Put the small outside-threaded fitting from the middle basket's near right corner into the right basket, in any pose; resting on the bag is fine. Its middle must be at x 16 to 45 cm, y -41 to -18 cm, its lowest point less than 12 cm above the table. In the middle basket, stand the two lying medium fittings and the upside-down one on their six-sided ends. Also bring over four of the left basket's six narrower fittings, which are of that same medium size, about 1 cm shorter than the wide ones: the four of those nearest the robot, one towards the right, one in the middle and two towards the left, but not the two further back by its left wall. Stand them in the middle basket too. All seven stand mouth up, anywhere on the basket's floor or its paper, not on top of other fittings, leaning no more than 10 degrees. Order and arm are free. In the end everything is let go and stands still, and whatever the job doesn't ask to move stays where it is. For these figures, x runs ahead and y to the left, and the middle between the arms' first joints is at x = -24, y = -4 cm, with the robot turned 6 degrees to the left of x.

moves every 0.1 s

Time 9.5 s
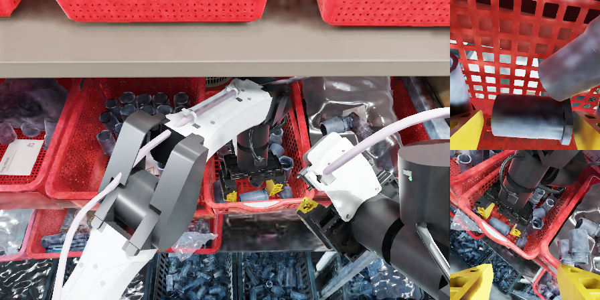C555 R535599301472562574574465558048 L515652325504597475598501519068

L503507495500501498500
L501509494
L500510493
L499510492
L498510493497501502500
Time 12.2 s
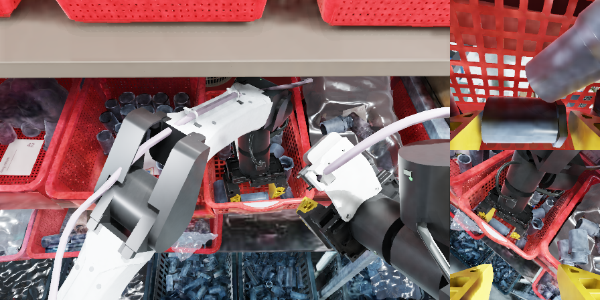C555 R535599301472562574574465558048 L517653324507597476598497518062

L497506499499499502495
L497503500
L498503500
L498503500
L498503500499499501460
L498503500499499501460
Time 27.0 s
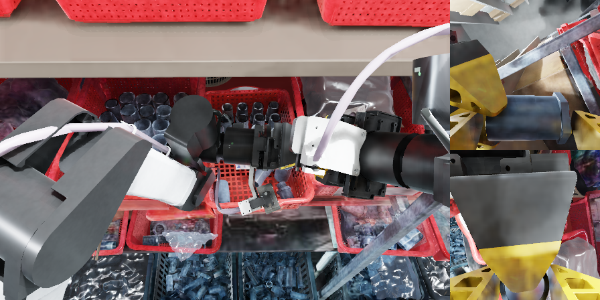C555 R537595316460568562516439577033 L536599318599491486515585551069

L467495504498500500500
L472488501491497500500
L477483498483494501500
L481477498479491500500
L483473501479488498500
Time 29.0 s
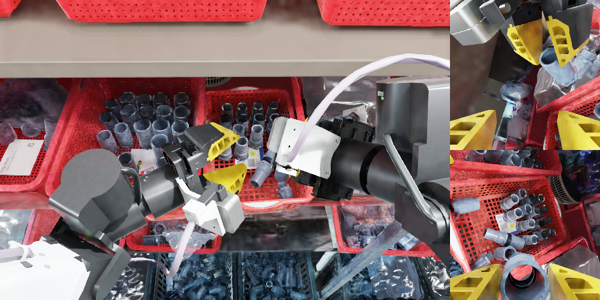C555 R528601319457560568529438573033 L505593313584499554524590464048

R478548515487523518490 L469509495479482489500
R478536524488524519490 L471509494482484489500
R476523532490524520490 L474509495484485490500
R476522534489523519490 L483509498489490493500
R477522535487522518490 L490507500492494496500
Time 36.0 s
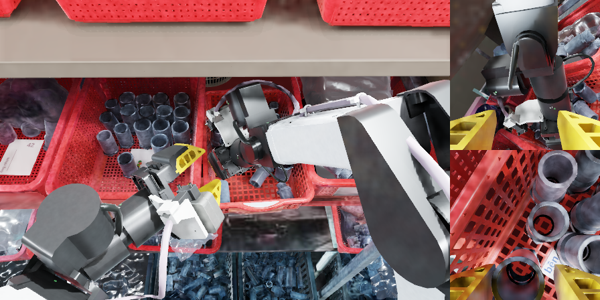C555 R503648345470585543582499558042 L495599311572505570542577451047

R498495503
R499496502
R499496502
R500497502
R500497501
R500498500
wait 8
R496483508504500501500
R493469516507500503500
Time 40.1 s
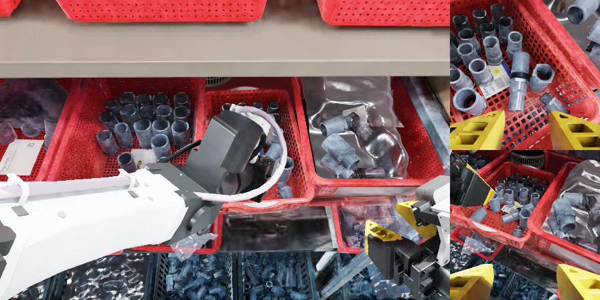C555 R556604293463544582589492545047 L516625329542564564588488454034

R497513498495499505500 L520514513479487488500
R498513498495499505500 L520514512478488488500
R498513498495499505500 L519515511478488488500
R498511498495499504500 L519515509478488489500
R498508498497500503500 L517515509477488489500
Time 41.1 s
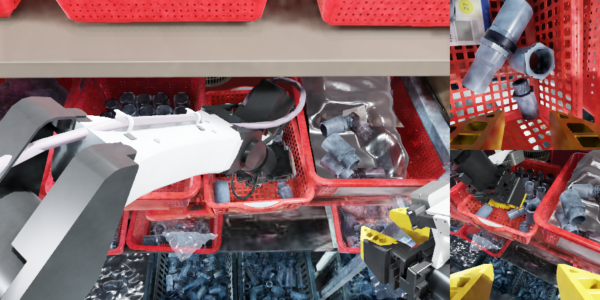C555 R555607293460546579589498546047 L526638330540587528591459499034

L510509504475490495500
L509509504476491495500
L509509504477492495500
L510514503482494496500
L512518503488496497500
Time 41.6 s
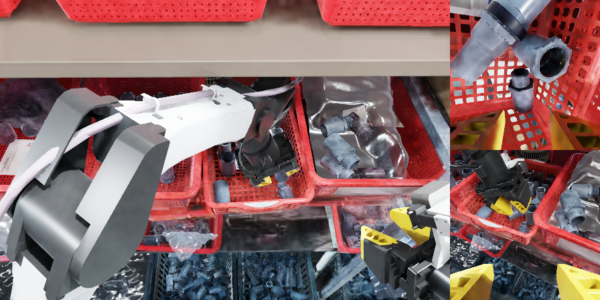C555 R555607293460546579589498546047 L528641330540591506589459520034

L506522496490498499500
L497524490491498502500
L496517492493499502500
L497513494495499502500
L497513494495499502500
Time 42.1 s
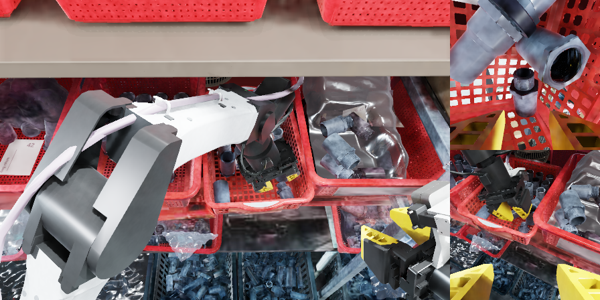C555 R555607293460546580589498546047 L529644329541591502589460523034

L497513495496499501500
L497513495496499502500
L497513495496499502500
L498511496496499501500
L498508497
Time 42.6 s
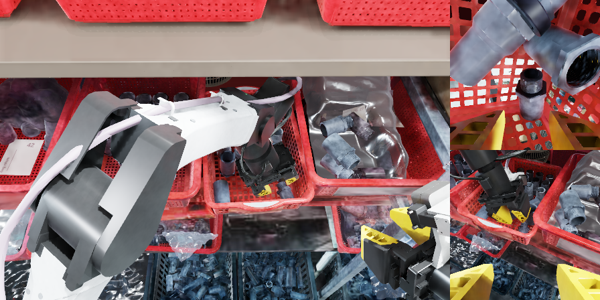C555 R555607293460546580589498546047 L528647328540592500589462525034

L499503499
hold
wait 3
L500500501500500499500
L501501501499501498500
L502502500498502496500
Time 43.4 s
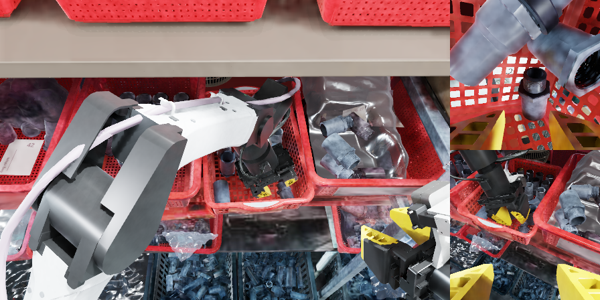C555 R555607293460546580589498546047 L528648327540591498589462526034

L503502500497502495500
L504501500497503494500
L506500500497504493500
L508500500498504492500
L510500501498504491500
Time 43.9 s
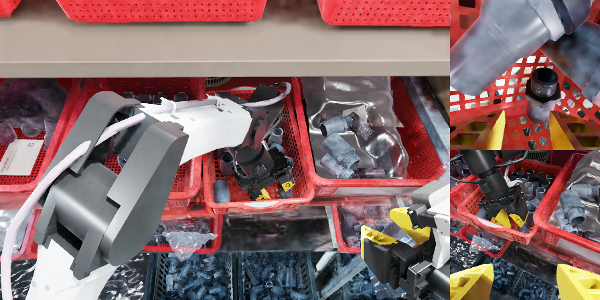C555 R555607293460546580589498546047 L528651326546589491587458528034

L512500502499504491500
L512503502499504492500
L513505502501503494500
L513506503503503496500
L512508502503502498500
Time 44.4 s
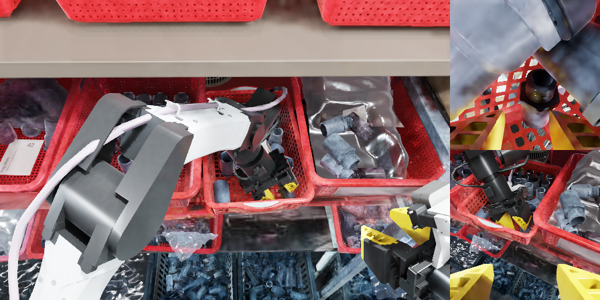C555 R555607293460546580589498546047 L531652326552584488583452528034

L511511500
L508513500
L508515499
L507514498
L505514497501501503500
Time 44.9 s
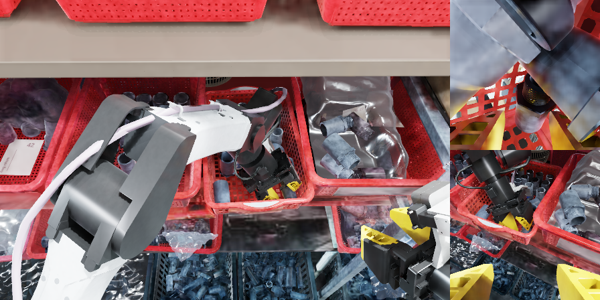C555 R555607293460546580589498546047 L533653327555582488582449527034

L504513497501501504500
L503513497501501504500
L503513497501501504500
L502513497501501504500
L500512497501500504500
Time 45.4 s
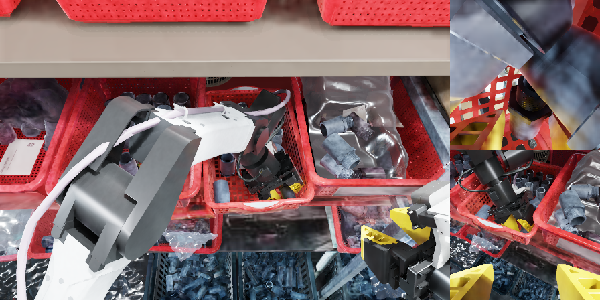C555 R555607293460546580589498546047 L534654327554583488583450526034

L498509498501500503500
L499504499
L499504499
L499504498
L499504499
L499504498
L499504499
L499504498
L499504498
L499504498
L498504498
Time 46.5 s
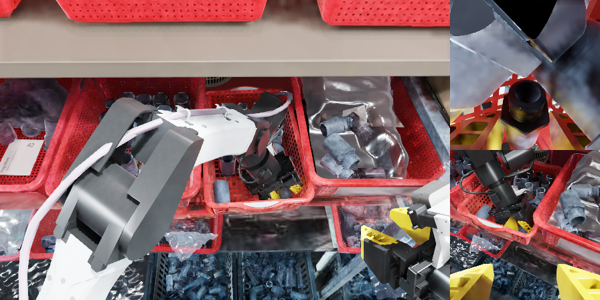C555 R555607293460546580589498546047 L534655327553584489583451526034

L498504498499500501494
L498505498499500501494
L499504497
L499503497
L499503497
L499503498
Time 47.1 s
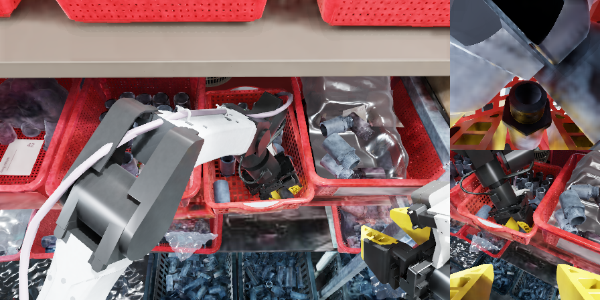C555 R555607293460546580589498546047 L534655327553584490583451526029

L499503497499500501471
L499503497499500501471
L499503498499500501472
L499503498499500501472
L499503498499500500472
L499503498
L499503498
L499503498
L499503497
L499503498
L499503498
L499503498
L499503497
L499503498
L499503498
L500504501
L502506504
L499496504
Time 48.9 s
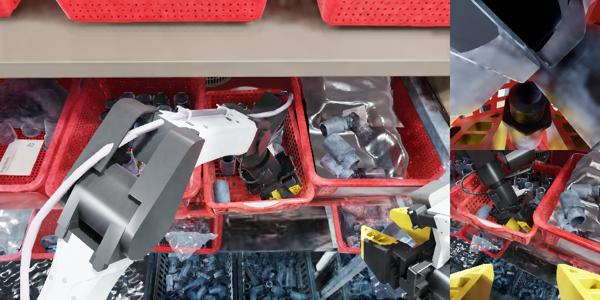C555 R555607293460546580589498546047 L535655327553584489583451526028

L495487504
L495487504
L496488505
L497488505
L498487506
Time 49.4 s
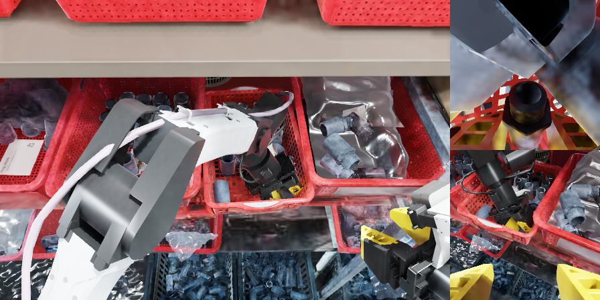C555 R555607293460546580589498546047 L534655326553584488584452526028

L497488506
L499488506
L500488506
L501488506
L501488507
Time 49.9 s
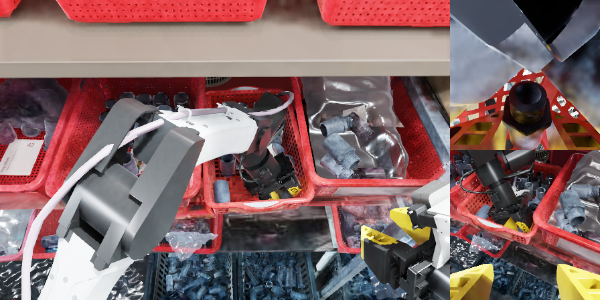C555 R555607293460546580589498546047 L534655326552585486584453526028

L501489507
L502489507503500499490
L502489507503500499490
L503489507503500498490
L504490505503500497490
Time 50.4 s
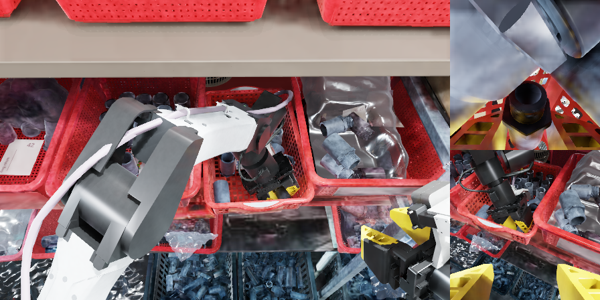C555 R555607293460546580589498546047 L532655326550586487585455527028

L505490504502501497490
L505490503502501497490
L505491502502501498490
L504492501
L504495500
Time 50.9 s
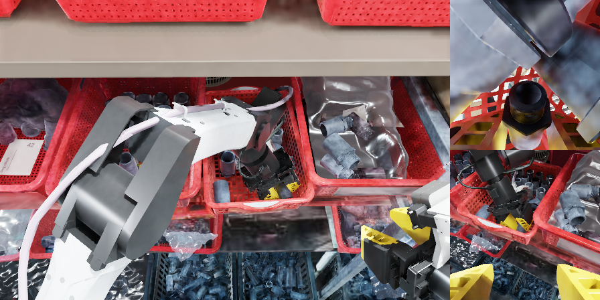C555 R555607293460546580589498546047 L533653328551585489584453526028

L503498499
L503500499
L502500498
L502500499
L502500498
L501501498
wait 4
L497494500502500500490
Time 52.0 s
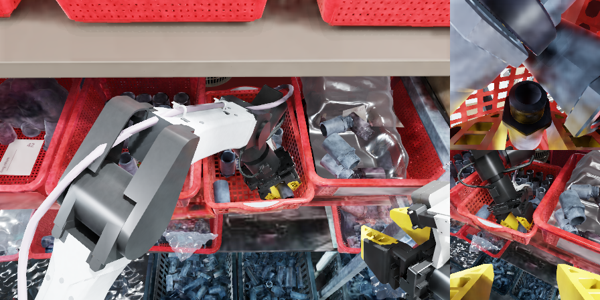C555 R555607293460546580589498546047 L533652328552585489584452525028

L495487500505501500490
L492485499508501500490
L489488498509502502490
L486493496509502504490
L484497495510502505490
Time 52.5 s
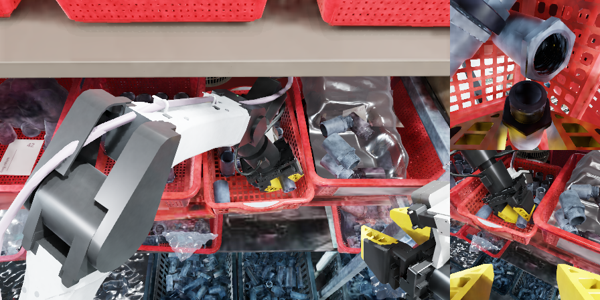C555 R555607293460546580589498546047 L532644329555584499583446517028

L481492496515503506490
L479486497520503506490
L481482498523504506490
L483482497524504507490
L488488496523505508490
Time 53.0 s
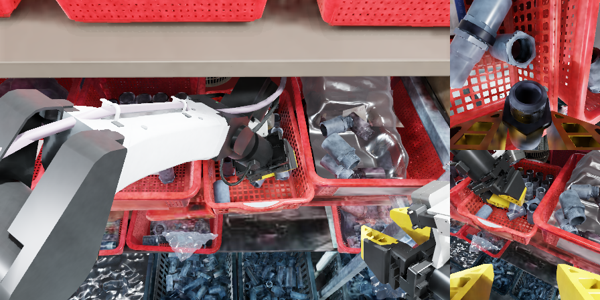C555 R555607293460546580589498546047 L528633330555580521583444496028

L490492495523505509490
L494495496523505509490
L496495496523505510490
L501495496523505510490
L503495497523505510490
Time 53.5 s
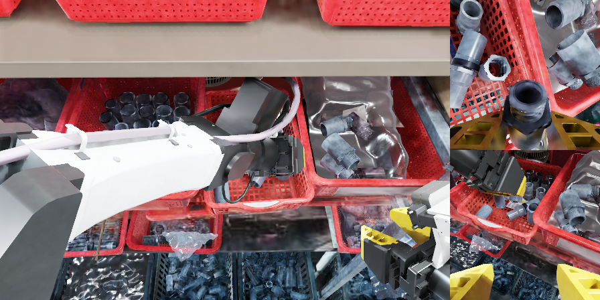C555 R555607293460546580589498546047 L530624330556571542583452471028

L506496497523505510490
L507497498522504510490
L510500497522505511490
L512502497522505512490
L519496500523505512490
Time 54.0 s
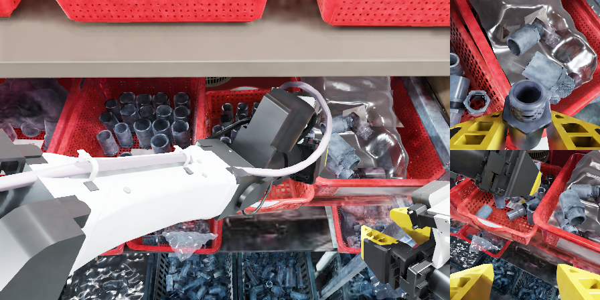C555 R555607293460546580589498546047 L539617330559556558580469449028

L524491502524505511490
L527493504524506512490
L531497505523506514490
L534506506522507517490
L536512506521507518490
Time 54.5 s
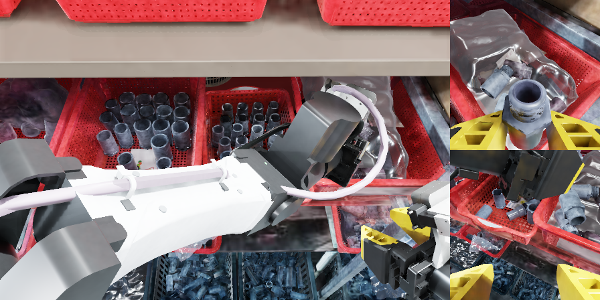C555 R555607293460546580589498546047 L552607331562541566574494433028

L538515507519508520490
L539516508518508521490
L537521509516509523490
L535528510514510525490
L528537511510509528490
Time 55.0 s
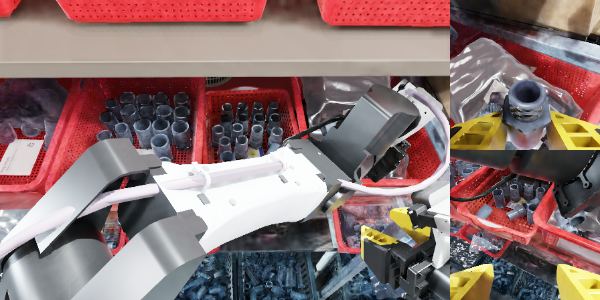C555 R555607293460546580589498546047 L568606334563541566561525425028

L524542512507509529490
L516542512504507527490
L512541511502506525490
L507540510501504522490
L505538511500503519490
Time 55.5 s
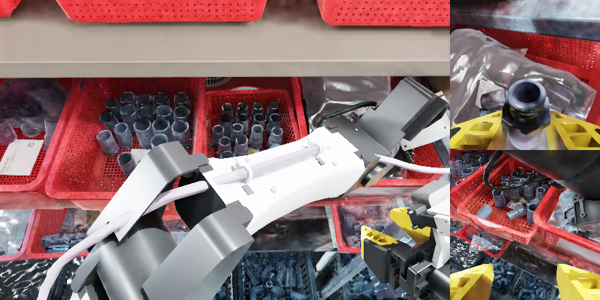C555 R555607293460546580589498546047 L573616337554559559542542420028

L502537511500502517490
L502536512500501515490
L501539512500500511490
L501545511500499509490
L496548506498498509490
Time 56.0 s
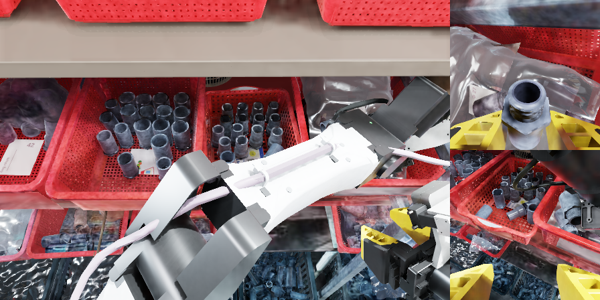C555 R555607293460546580589498546047 L576621340550565557533547418028

L492549503497498510490
L491541502497498508490
L492534503498498507490
L492532503498497506490
L492532503498497506490
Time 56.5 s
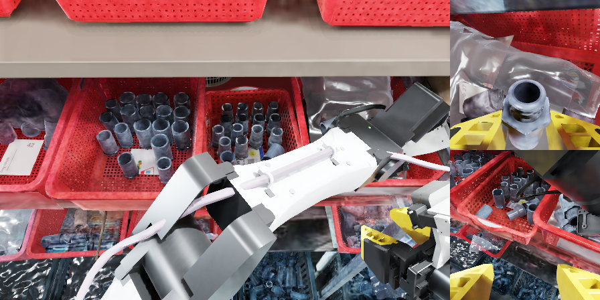C555 R555607293460546580589498546047 L576624340549566557531547418028

L492532503498497506490
L492532503498497506490
L493530502498497506490
L494522502498498504490
L496510501
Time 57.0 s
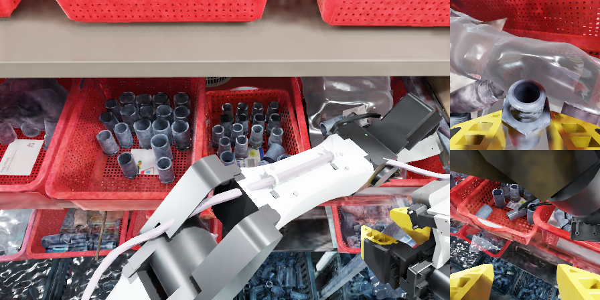C555 R555607293460546580589498546047 L574630340545569557531548418028

L498507499
L499506499
L499506499
L499506499
L499506499
L500505498
L500505498
L500505498
L500505498
L500504498
L500504498
L500504498
L500504498
L500504499
L500504499
L500504499
L500504499
L499504500
L499503500
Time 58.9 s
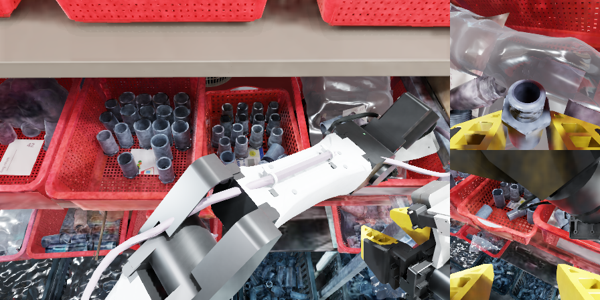C555 R555607293460546580589498546047 L573631341544569558532548418028

L500503499
L500502499
L501502499
L501502499
hold
L501502499
L500502499
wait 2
L501501499500500500514
L500502499500500500509
L500502499500500500508
